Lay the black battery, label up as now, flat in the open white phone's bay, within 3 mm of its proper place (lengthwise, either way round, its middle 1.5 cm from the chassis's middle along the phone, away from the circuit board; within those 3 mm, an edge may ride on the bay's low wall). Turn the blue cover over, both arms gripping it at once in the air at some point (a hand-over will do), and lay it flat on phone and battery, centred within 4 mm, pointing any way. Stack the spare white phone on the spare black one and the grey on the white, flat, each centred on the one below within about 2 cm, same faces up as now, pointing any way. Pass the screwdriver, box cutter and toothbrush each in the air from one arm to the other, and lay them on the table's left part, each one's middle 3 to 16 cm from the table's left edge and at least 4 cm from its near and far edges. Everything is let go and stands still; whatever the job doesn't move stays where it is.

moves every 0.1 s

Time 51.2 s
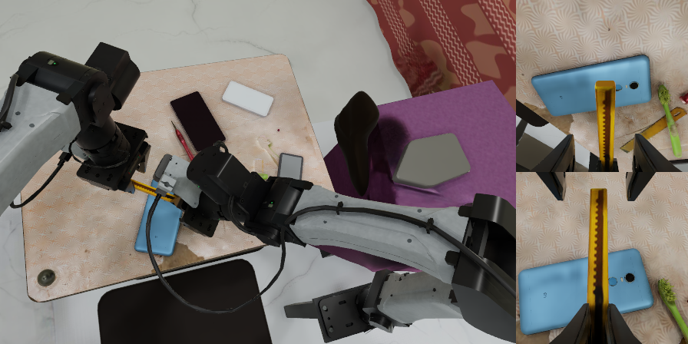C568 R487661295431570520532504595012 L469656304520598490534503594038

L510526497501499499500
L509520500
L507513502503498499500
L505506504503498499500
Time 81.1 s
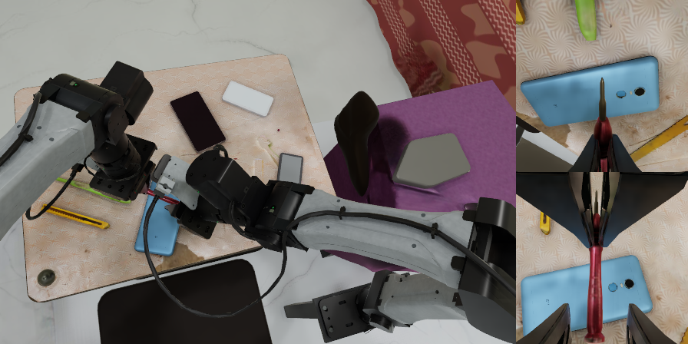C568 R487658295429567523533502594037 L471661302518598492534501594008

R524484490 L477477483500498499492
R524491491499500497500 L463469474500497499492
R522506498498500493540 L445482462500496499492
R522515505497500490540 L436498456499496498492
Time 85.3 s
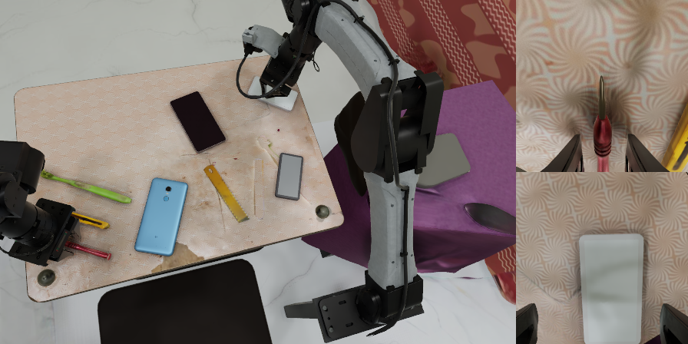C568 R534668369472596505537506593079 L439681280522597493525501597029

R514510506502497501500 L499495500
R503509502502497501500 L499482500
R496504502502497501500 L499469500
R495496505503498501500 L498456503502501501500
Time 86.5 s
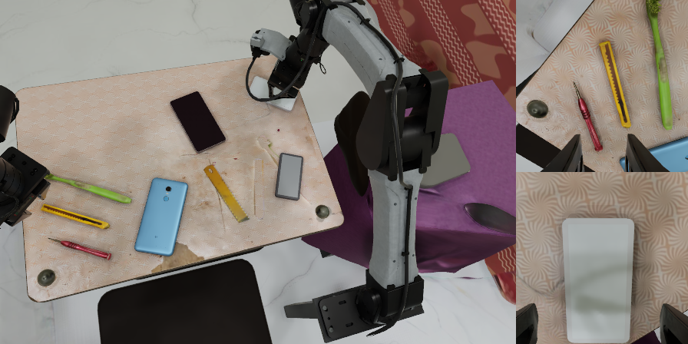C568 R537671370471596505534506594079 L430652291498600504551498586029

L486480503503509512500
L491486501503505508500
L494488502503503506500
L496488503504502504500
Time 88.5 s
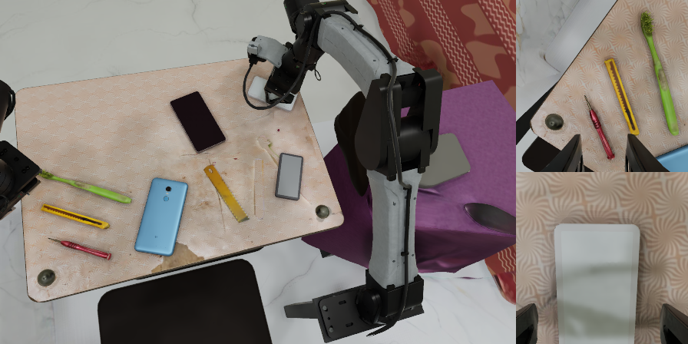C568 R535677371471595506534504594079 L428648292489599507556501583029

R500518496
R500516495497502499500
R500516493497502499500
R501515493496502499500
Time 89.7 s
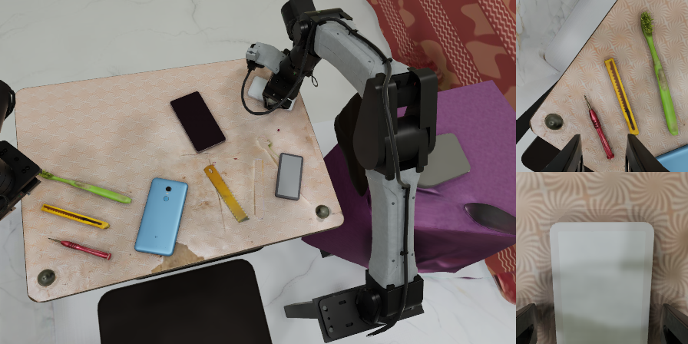C568 R535681370471596505535506594079 L428648292489599507556500583029

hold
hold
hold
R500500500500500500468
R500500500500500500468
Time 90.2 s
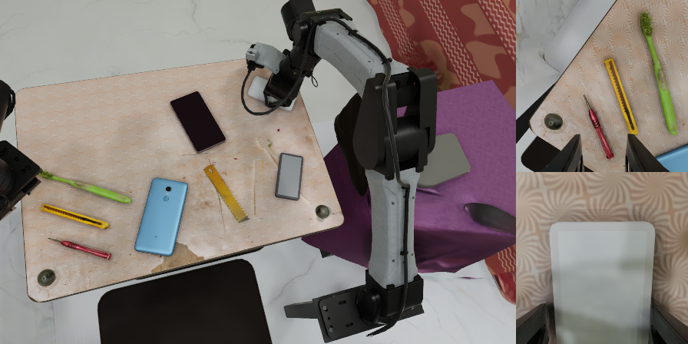C568 R535681370471596505535506594061 L428648292489599507556500583029

R500500500500500500483
R500500500500500500491
R500500500500500500491
R500500500500500500491
R501493500
R501486500
R500470501
R500454501
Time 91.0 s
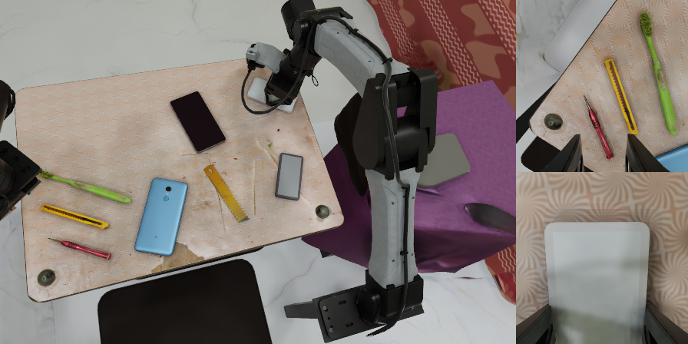C568 R535679369471596504535507594057 L428648292489599507556500583029

R497449502501501500490
R494453499501503500490
R483464488499509499490
R473470480498514497490
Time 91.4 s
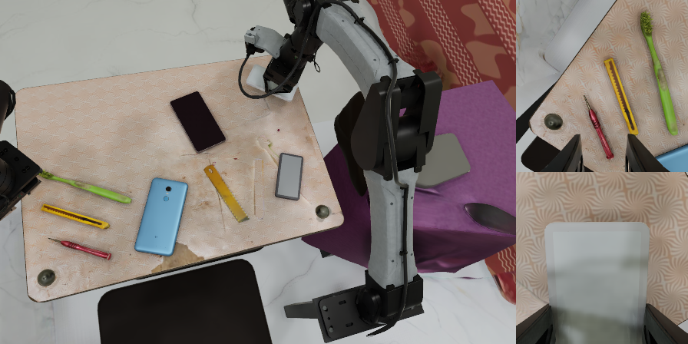C568 R532670369472596504539507592057 L428648292489599507556500583029

R456472474499522497490
R444469471501528497490
R438470470504535499490
R437470471506539500490
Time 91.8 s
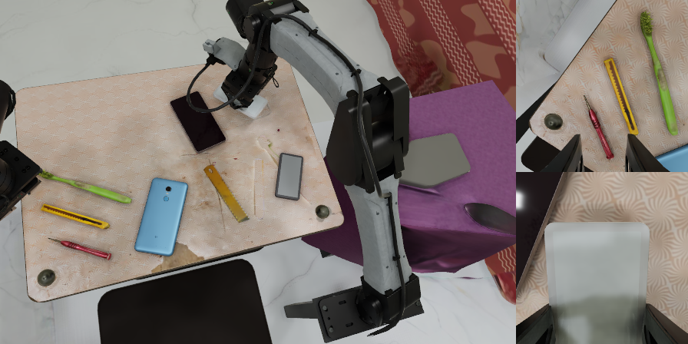C568 R512670356479598504557509582057 L428648292489599507556500583029

R444475476508540502490
R449479483510540504490
R463486493510534505490
R472490501510529505490
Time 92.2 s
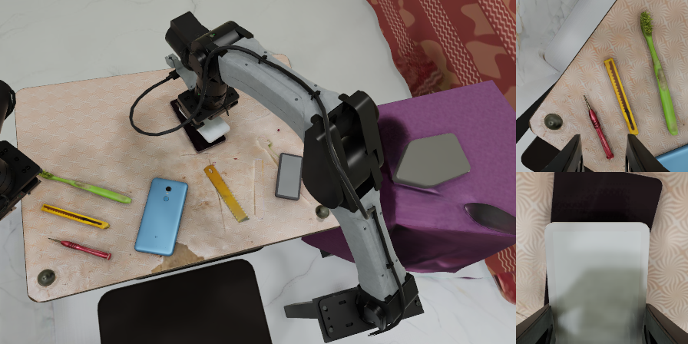C568 R494673344483598511578507562057 L428648292489599507556500583029

R485490509510520505490
R494491514509514504490
R499489515508509503490
R499484514508506503490
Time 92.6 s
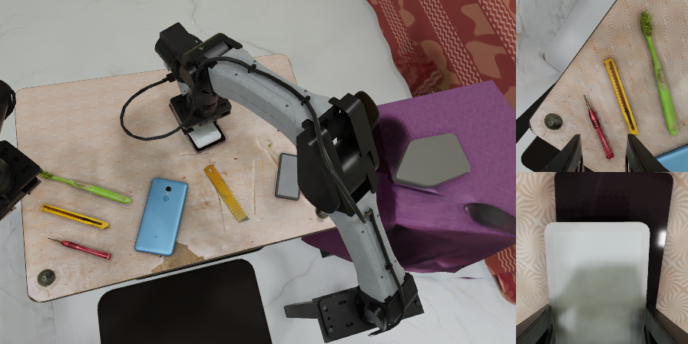C568 R492675343484597515585506552057 L428648292489599507556500583029

R498482514508504503490
R500482513507503503490
R500481512507502502490
R500481512507502502490
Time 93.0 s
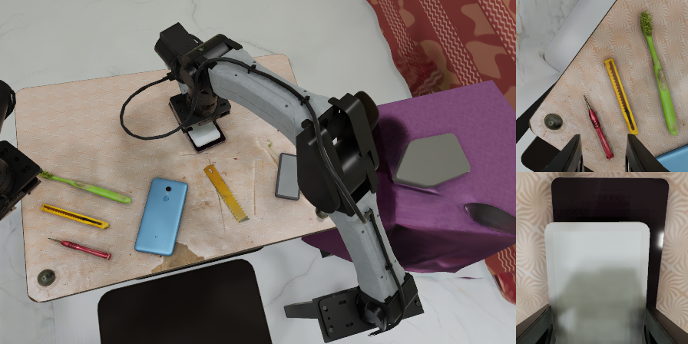C568 R492676344484597517586506550057 L428648292489599507556500583029

R499481510506501502490
R499482509505501503490
R499483507504501503490
R499486505503501502490
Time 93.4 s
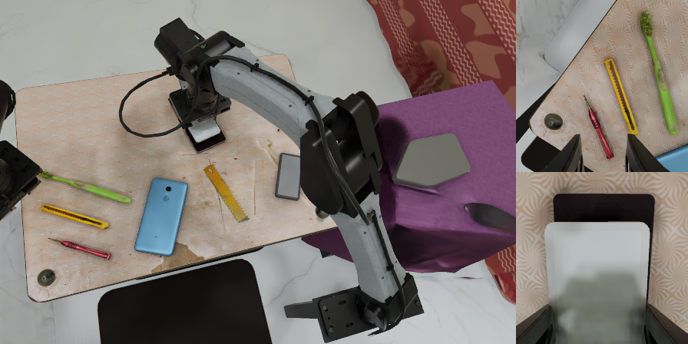C568 R491672345482596521586505550057 L428648292489599507556500583029

R500492504
R500499502
hold
hold
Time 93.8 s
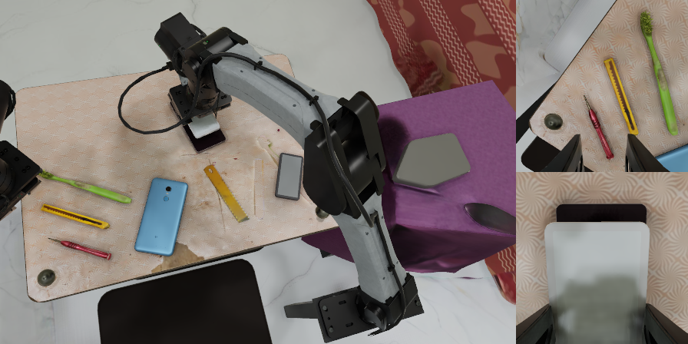C568 R491670346481596523587505549057 L428648292489599507556500583029

R500503499
R501504499
R501505498
R501505499
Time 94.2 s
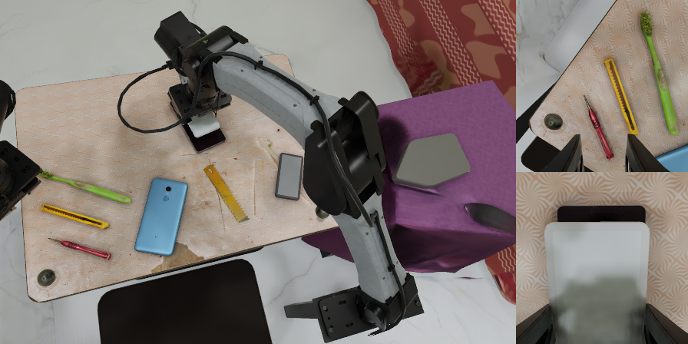C568 R491670346481596523587505549057 L428648292489599507556500583029

R501505499
R500505499
R500505499
R500505499
R500505499
R500505499
R500505499
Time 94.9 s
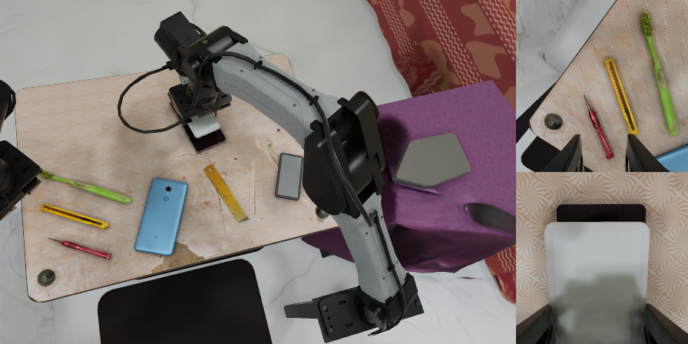C568 R491670346482596522587505549057 L428648292489599507556500583029

R500503499
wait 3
R500504500
R501507501
R501515502
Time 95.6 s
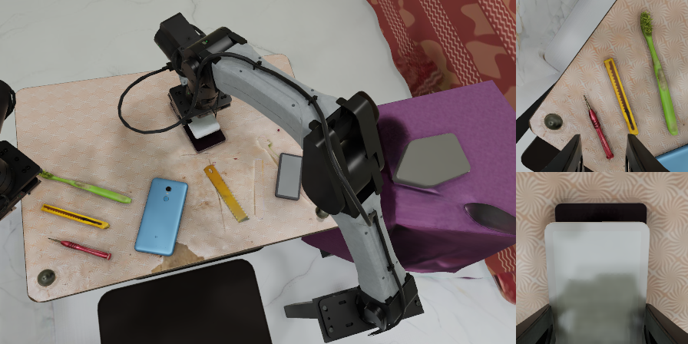C568 R491671346482596522587505549057 L428648292489599507556500583029

R502522503500500501490
R503524502
R503520501
R500513502
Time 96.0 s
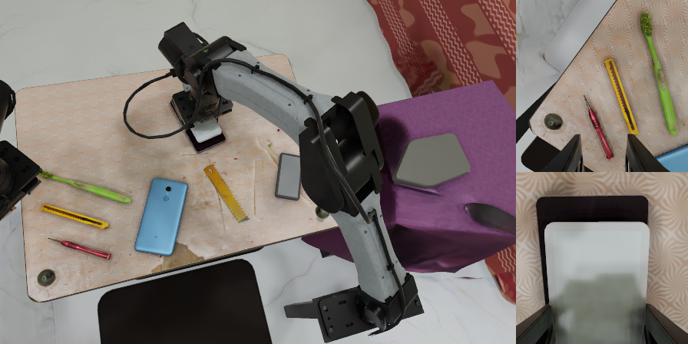C568 R492676347482596522587505549057 L428648292489599507556500583029

R498509501
R498508501
R500509499
R500508498
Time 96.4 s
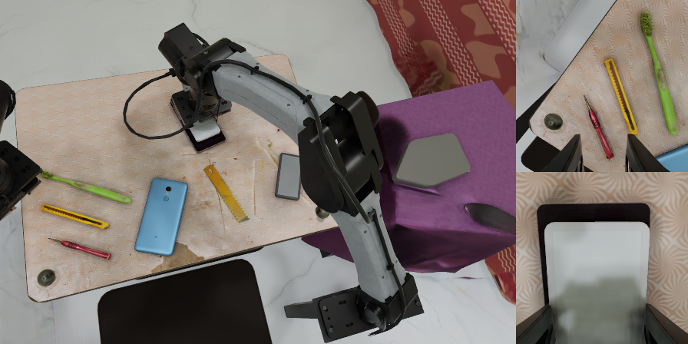C568 R492677347481595523587505549057 L428648292489599507556500583029

R501507498
R501506498
R501506498
R501505498
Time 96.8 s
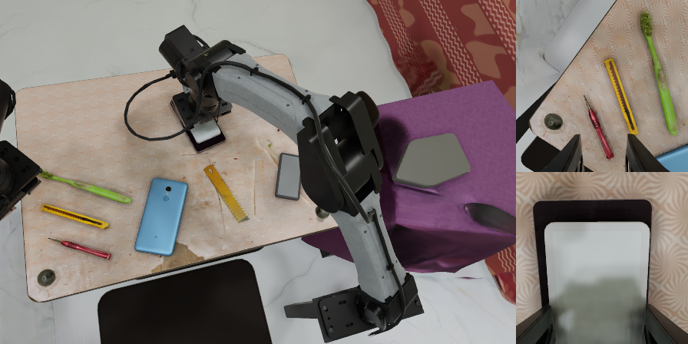C568 R492678347482596523587505549057 L428648292489599507556500583029

R500503499
hold
hold
hold
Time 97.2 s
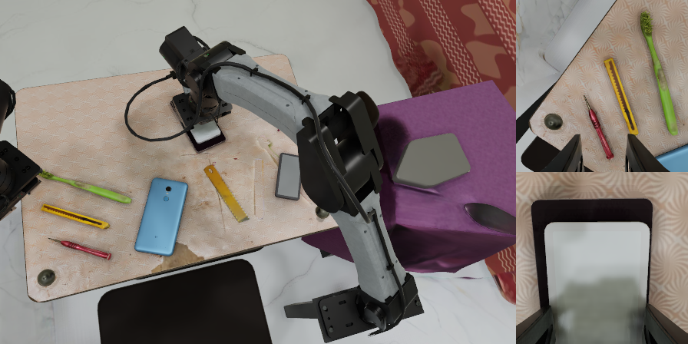C568 R492678347482596523587505549057 L428648292489599507556500583029

hold
hold
R500501499500499500514
R500500499500499500513
R500500499500499500510
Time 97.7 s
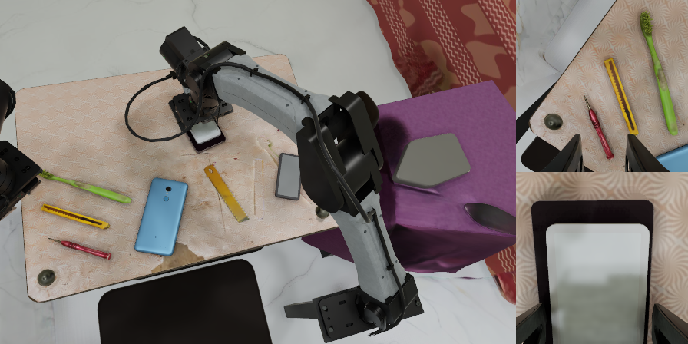C568 R492679347481595523587505549068 L428648292489599507556500583029

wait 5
R501497500
R501495500
R501482500
R501469500
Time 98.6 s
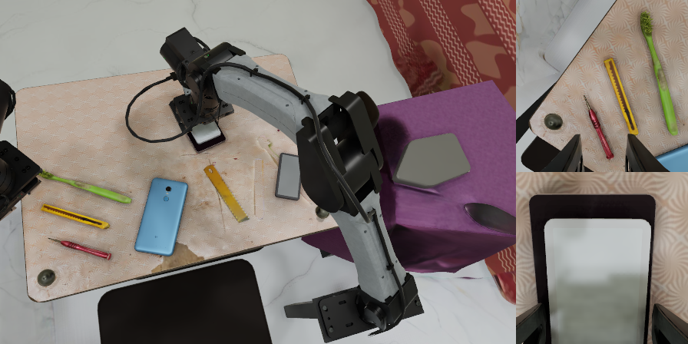C568 R492678347482596522587505550068 L428648292489599507556500583029

R500457501
R498448502
R502456499501501501507
R506466496500502500507
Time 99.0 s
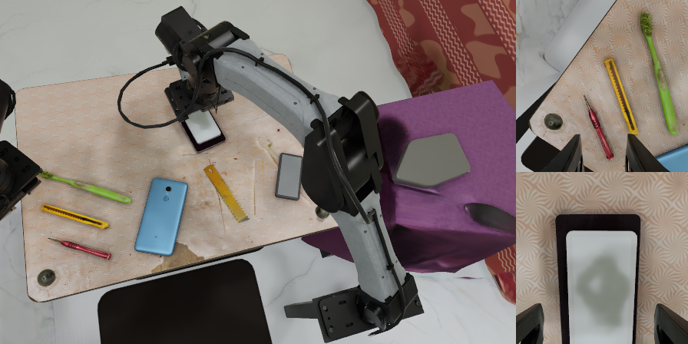C568 R491669348481596523587505550073 L428648292489599507556500583029

R517462489499506499500
R525449485500509500500
R540443477502516501500
R554447469502522501500
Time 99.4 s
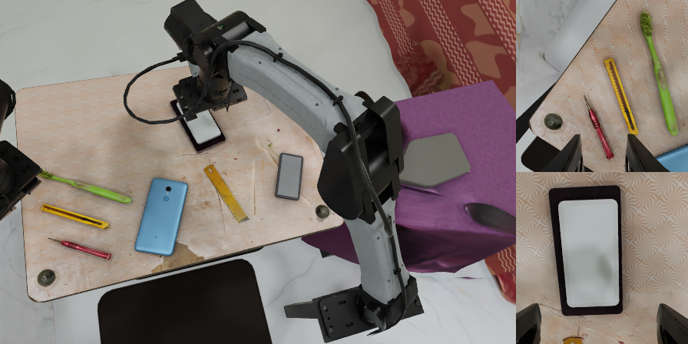C568 R499659342484596521590506544075 L428648292489599507556500583029

R565466464502527500500
R568482466503530500500
R569500466503531499500
R567507469505532500500
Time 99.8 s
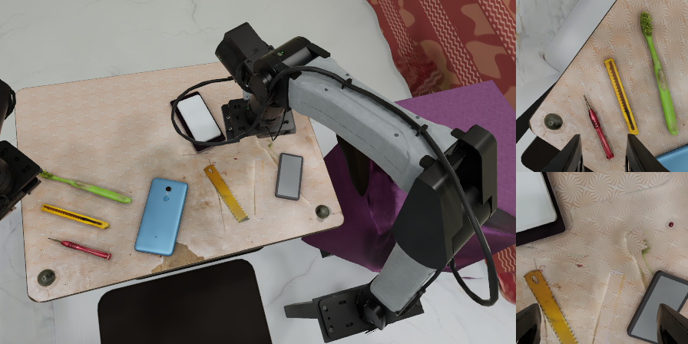C568 R522656326493598521598503519075 L428648292489599507556500583029

R560515474507530501500
R554521479508528501500
R540526488509523501500
R529528496509518501500
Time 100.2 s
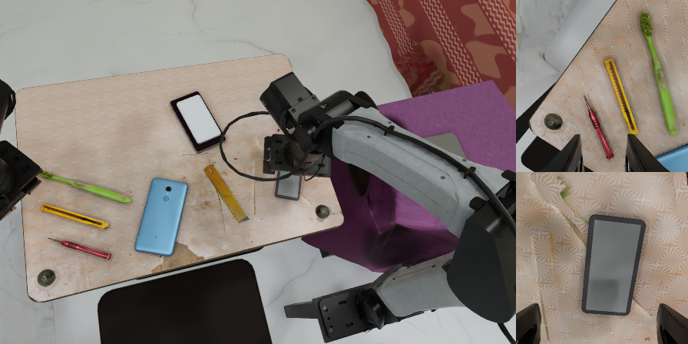C568 R540666315500598522600501495075 L428648292489599507556500583029

R514520505509512502500
R505511510509509502500
R499500514509506502500
R498495512507504501500
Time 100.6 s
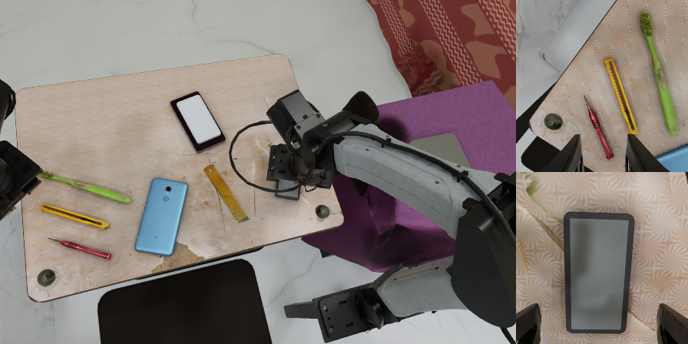C568 R541672315500597525599503489075 L428648292489599507556500583029

R500494509505504500500
R502495506504503499500
R503495506504503499500
R503495505504503499500
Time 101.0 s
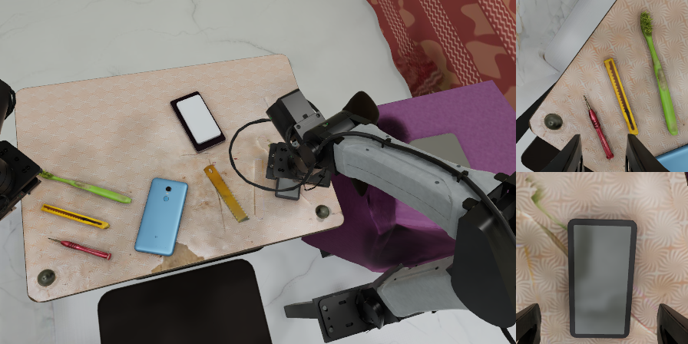C568 R541672316500596527599504488075 L428648292489599507556500583029

R502495504503503499500
R502496503502502499500
R501496502
R500497501
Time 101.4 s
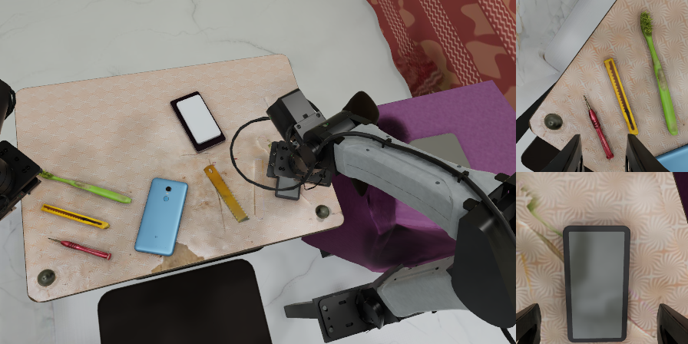C568 R542671317501596529599503486075 L428648292489599507556500583029

R499497501
R499498501
hold
R498499501
R498499501
hold
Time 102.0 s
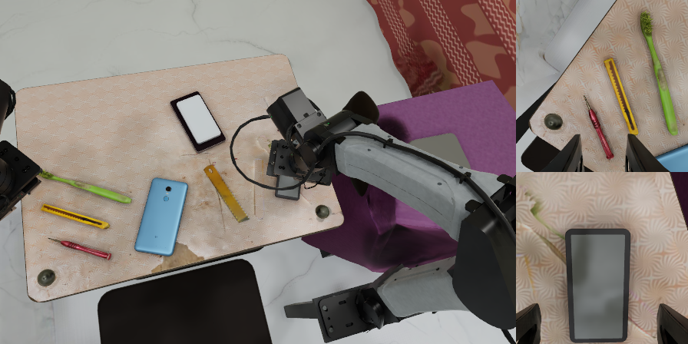C568 R542671317501596529599503486075 L428648292489599507556500583029

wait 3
R500504500
R500508500
R500517499
R501527498
R502532496
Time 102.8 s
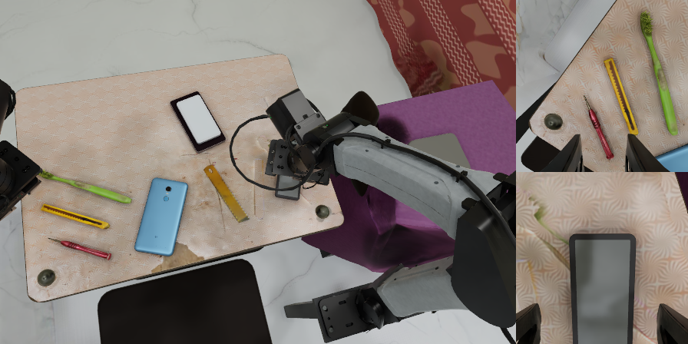C568 R541673318500595530599504486075 L428648292489599507556500583029

R503532495
R502524497
R501519498
R502516497
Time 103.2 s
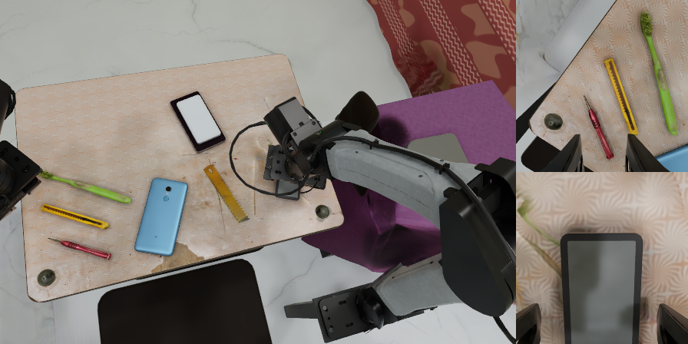C568 R541678318500595531599504486075 L428648292489599507556500583029

R503515495
R503513494
R504512494
R504512494
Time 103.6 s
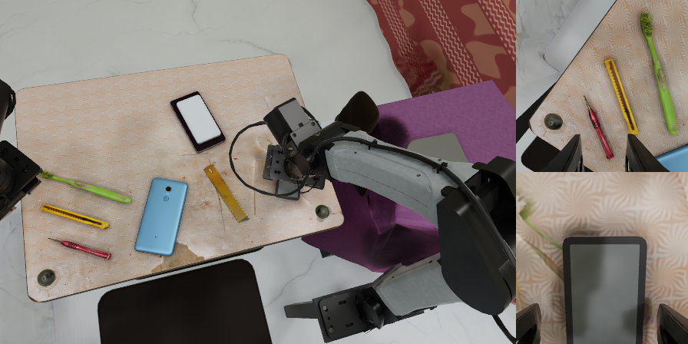C568 R541678318500595531599505486075 L428648292489599507556500583029

R504512493
R504510493
R502506496
R501502499
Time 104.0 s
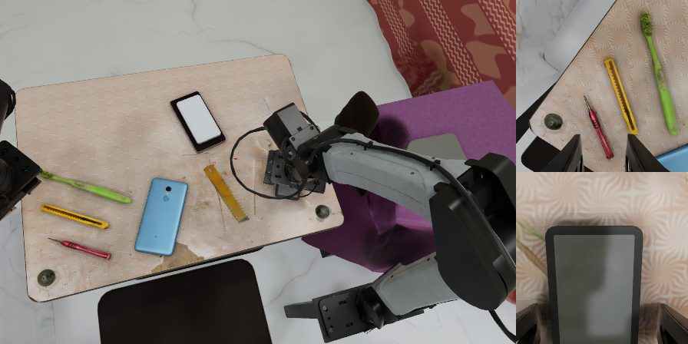C568 R542681317501596529599503486075 L428648292489599507556500583029

hold
hold
hold
hold
R500500499500500500468
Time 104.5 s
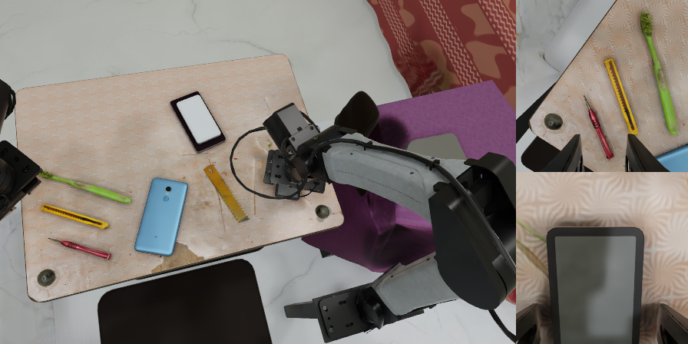C568 R542681317501596529599503486068 L428648292489599507556500583029

R500500499500500500468
R500500500500500501483
R500500500500500500491
R500500499500500500491
R500500500500500500491
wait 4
R500493499
R500487500
R500470500
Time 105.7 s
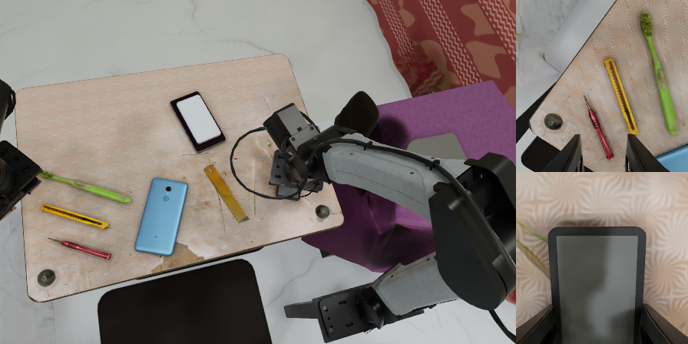C568 R542681316502596528599502486053 L428648292489599507556500583029

R499454502
R494449506502499502490
R490453509503498503490
R480469513501493501490
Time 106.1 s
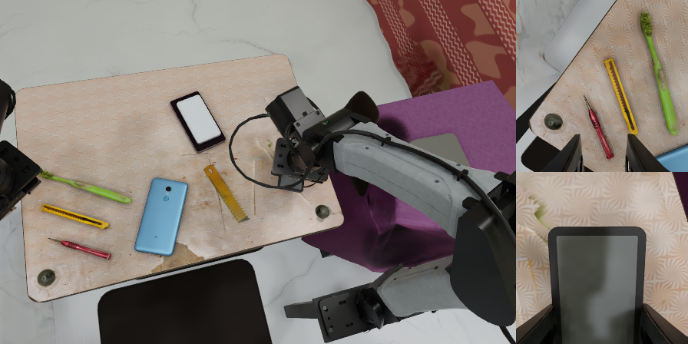C568 R541670318501596529599503486053 L428648292489599507556500583029

R471480516500489500490
R453486526500482500490
R439489534500477501490
R430487540501474502490
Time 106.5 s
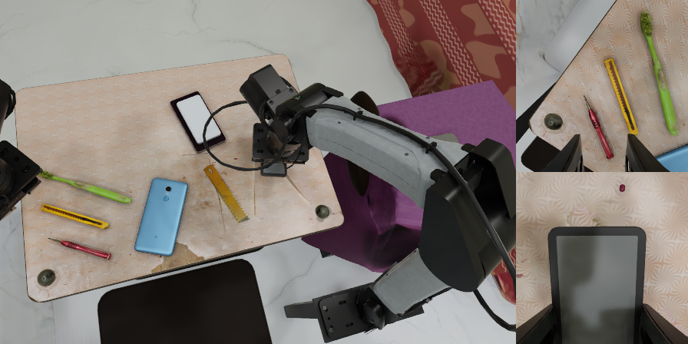C568 R528668326498596527600502502053 L428648292489599507556500583029

R427485542502472502490
R427485541502471501490
R428485539501470501490
R436489532500472500490
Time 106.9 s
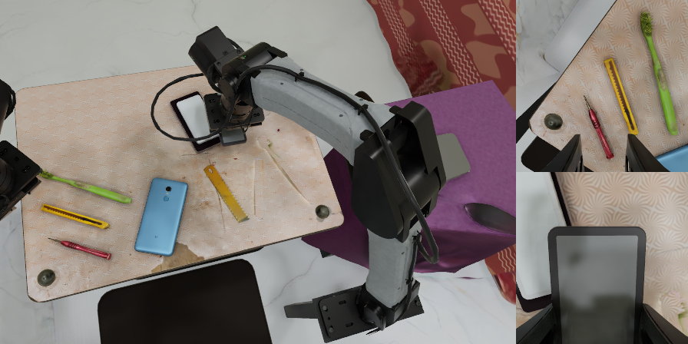C568 R505666341489595528596503528053 L428648292489599507556500583029

R445492526500475500490
R462499515499480499490
R473506508499484499490
R486506501499490499490
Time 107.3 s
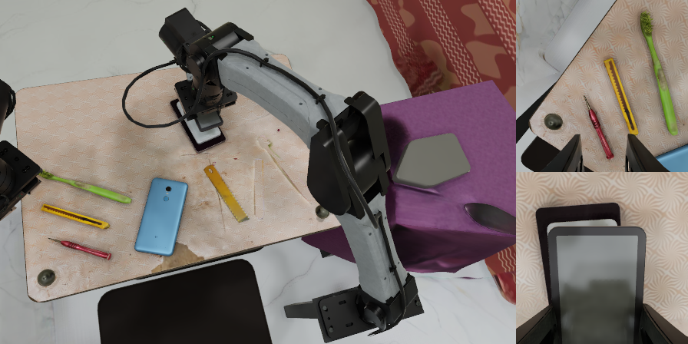C568 R494669348485596525590502544053 L428648292489599507556500583029

R491503499500493500490
R492495500501496502490
R491492501501497503490
R491492501501497503490
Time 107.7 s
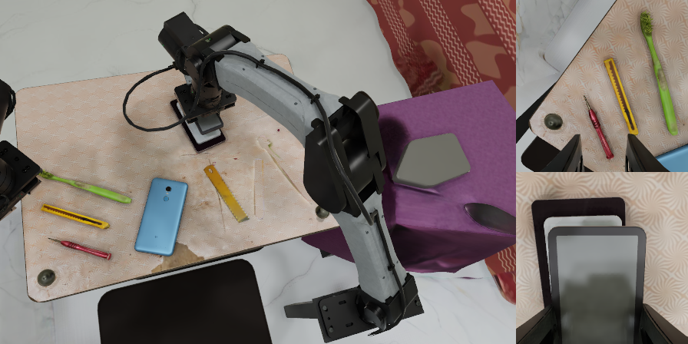C568 R494671347486596523589502546053 L428648292489599507556500583029

R491492501502497503490
R492492501502498502490
R492492501502498502490
R492492501502498503490
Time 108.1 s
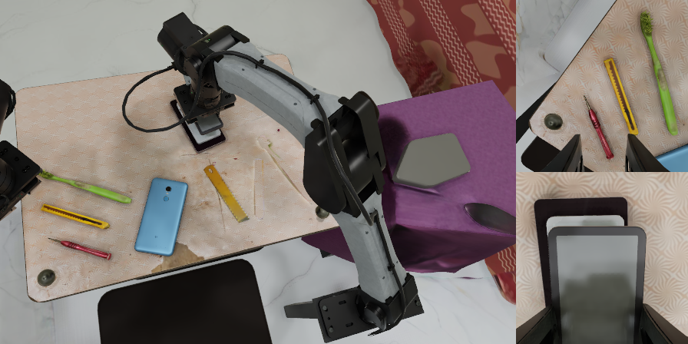C568 R494671347486596523588501547053 L428648292489599507556500583029

R493492502502498503490
R495493503
R496493503
R497494503
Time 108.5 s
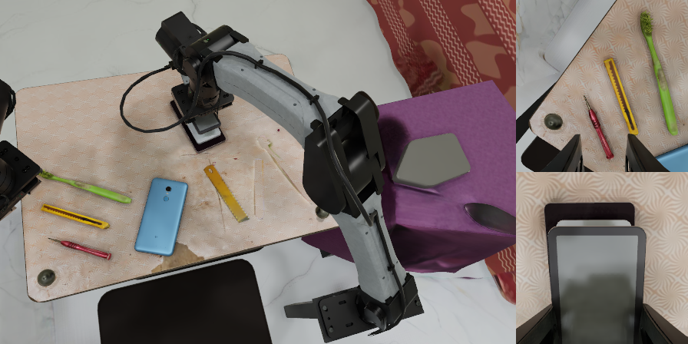C568 R493670347484596524587502549053 L428648292489599507556500583029

R499495502
R500496501
R500497501
R500497500
R500497500
R500497500
R501497500
R500497500
R501497500
R501498500
R500498500
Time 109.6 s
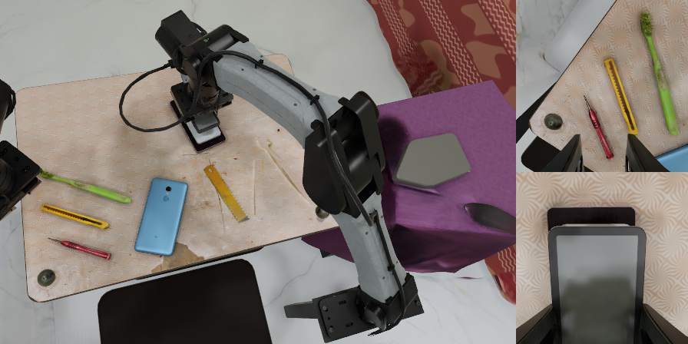C568 R492669347483596524587503549053 L428648292489599507556500583029

R500498500
hold
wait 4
R501504500
R500508499
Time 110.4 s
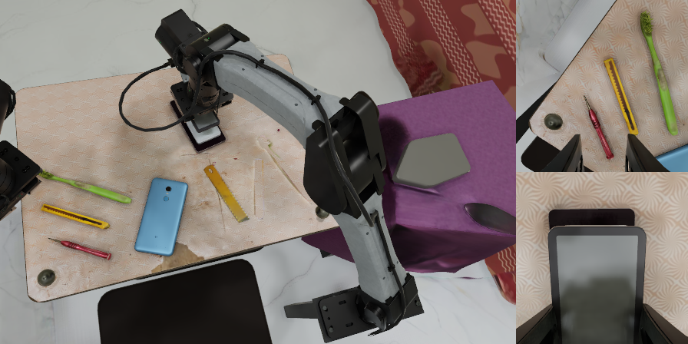C568 R492669348483595525587503549053 L428648292489599507556500583029

R500515499
R501522498
R501522498
R500519499
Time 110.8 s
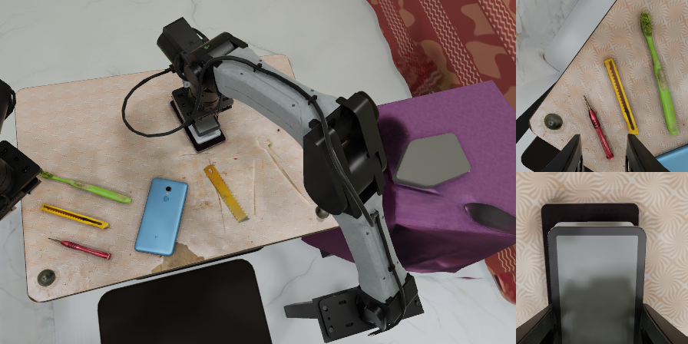C568 R493673347483595525587503549053 L428648292489599507556500583029

R499514500
R499514500
R501514498
R501513497
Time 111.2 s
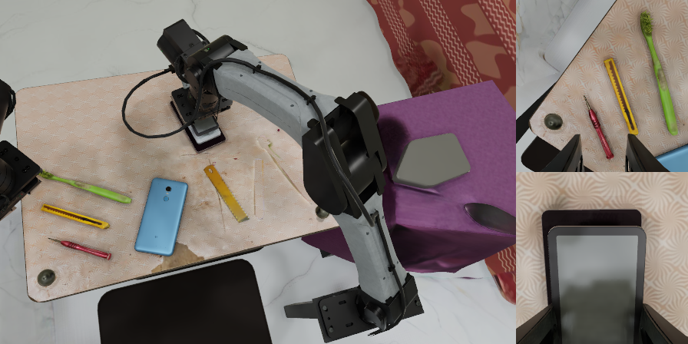C568 R492674348482595526587503549053 L428648292489599507556500583029

R502513497
R502511497
R502511497
R502511497497500498490
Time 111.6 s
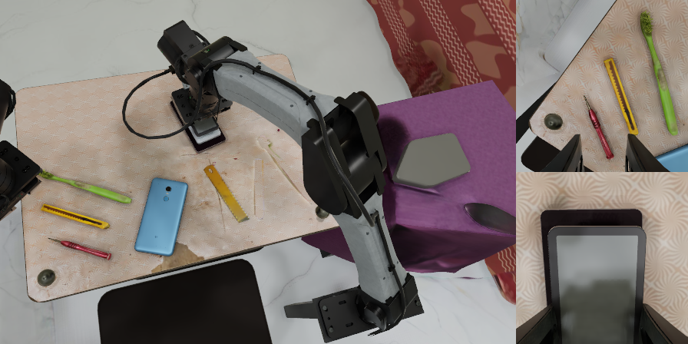C568 R492675348482595526587503549053 L428648292489599507556500583029

R502510497498500498490
R501509497
R502509497
R502509498
R502509498
R501508498
R501507498
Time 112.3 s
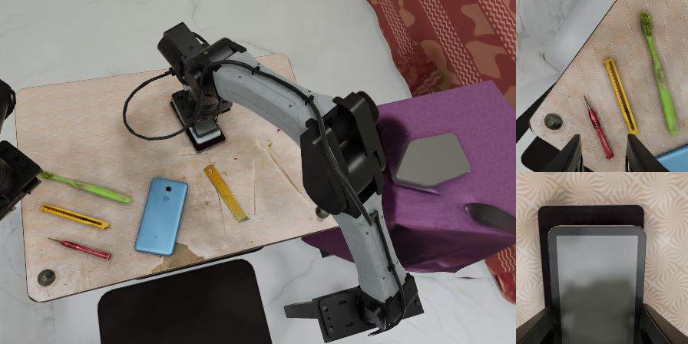C568 R492676348482595525587503549053 L428648292489599507556500583029

R501505499
R501502499
hold
hold
hold
